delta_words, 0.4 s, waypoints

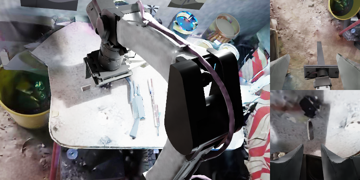R 77 658 318, 7 100 1, 42 -2 -91, 32. L -299 396 244, -6 89 46, 99 1 12, 87. Camera 711, 26 88 41, 96 -28 0

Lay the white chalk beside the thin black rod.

R left 1 down 40 near 1 tipaway 0 open 1 L right 0 tipaway 0
